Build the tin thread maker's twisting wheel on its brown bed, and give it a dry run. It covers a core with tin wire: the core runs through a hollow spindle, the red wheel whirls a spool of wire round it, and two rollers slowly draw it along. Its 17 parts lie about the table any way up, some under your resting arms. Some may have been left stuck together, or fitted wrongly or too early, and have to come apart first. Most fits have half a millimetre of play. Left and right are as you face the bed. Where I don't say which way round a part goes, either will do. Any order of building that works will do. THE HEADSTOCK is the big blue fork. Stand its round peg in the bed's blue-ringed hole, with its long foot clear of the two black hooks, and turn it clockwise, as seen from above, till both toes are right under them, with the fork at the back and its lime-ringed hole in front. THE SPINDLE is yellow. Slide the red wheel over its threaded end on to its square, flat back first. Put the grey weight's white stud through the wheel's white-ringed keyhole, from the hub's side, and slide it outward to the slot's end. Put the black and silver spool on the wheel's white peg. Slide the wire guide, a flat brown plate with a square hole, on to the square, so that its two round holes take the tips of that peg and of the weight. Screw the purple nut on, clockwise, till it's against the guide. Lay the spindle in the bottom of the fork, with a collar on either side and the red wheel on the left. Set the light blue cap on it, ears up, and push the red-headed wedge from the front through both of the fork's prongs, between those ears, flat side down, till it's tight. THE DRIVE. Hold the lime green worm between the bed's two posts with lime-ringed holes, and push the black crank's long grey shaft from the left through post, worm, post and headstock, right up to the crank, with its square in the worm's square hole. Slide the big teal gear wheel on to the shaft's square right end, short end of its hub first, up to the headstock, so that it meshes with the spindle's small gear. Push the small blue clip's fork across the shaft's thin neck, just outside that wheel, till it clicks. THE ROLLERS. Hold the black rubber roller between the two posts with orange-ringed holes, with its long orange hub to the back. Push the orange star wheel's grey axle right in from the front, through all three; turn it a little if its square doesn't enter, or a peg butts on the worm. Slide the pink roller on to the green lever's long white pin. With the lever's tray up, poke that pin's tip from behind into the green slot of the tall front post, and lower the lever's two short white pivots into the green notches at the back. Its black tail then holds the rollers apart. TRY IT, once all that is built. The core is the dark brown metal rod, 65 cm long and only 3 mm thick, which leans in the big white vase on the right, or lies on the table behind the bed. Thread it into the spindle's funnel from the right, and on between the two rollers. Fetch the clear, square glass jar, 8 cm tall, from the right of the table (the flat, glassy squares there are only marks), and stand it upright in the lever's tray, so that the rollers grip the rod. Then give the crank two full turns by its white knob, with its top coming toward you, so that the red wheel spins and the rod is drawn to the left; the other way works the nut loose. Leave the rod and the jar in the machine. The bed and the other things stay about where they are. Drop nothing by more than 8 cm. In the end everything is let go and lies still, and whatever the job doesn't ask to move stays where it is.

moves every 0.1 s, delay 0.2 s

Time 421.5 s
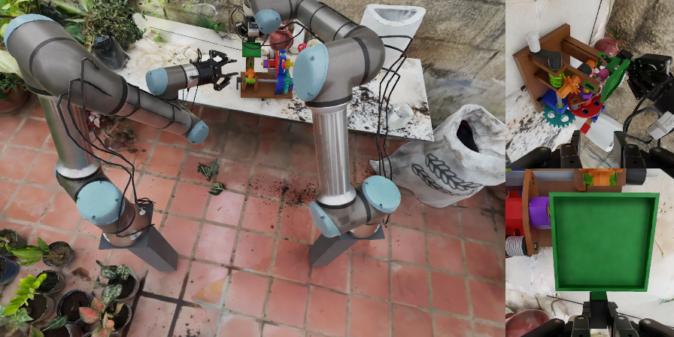C561 R507696518497595531400497497020 L495682461575530559491416554040

R499501494
R499501493
R500500492
R500499491
R500497492
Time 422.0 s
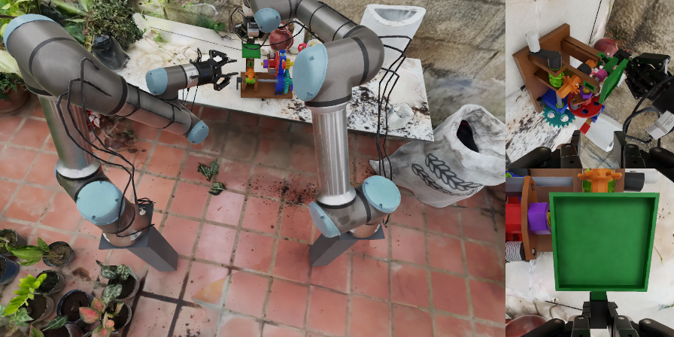C561 R506698516496596528400497497020 L495682461575530559491416554040

R500497492
R500498492499500500490
R500499493
R500500495497500500490
R500501497496500500490
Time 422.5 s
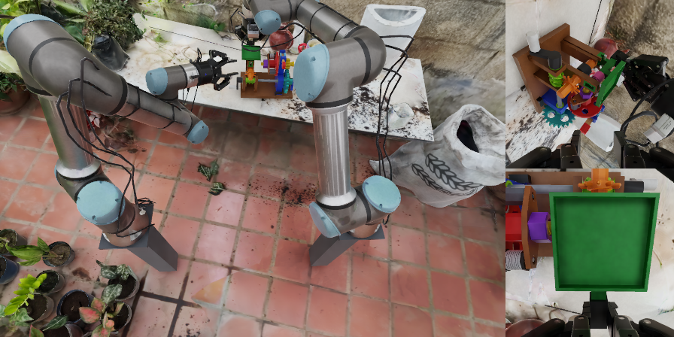C561 R506698514496596528400497496020 L495682461575530559491416554040

R500501498496500500490
R501502500496500500490
R501504501496500500490
R501504501496500500490
R501505501496500500490
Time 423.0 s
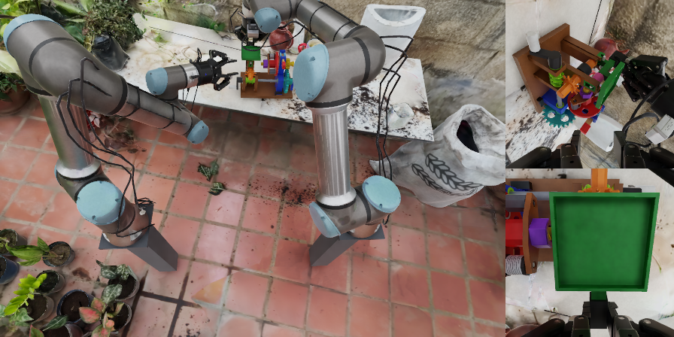C561 R506698513496597524400497496020 L495682461575530559491416554040

R501505501496500500490
R501504501495500500490
R501504501496500500490
R501503501
R500502500
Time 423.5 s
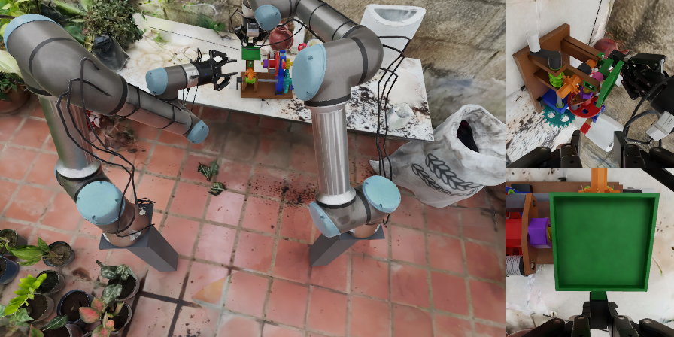C561 R506700513497598520400497497020 L495682461575530559491416554040

hold
hold
hold
hold
hold
